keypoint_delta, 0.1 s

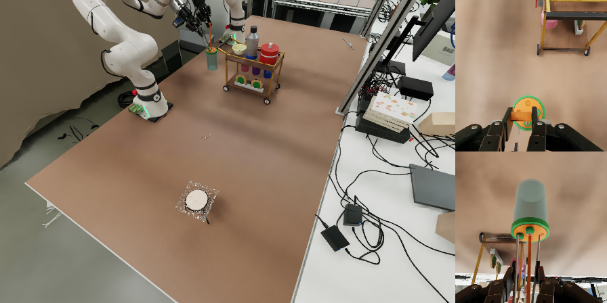R -183 541 1405, 68 65 -35, 44 2 90, 35. L -125 487 1377, 38 91 -18, -44 1 -90, 27. Camera 780, -1 80 60, 100 1 0

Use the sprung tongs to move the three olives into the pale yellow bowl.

R501504499502500503498499495 L500500500512500524488500476
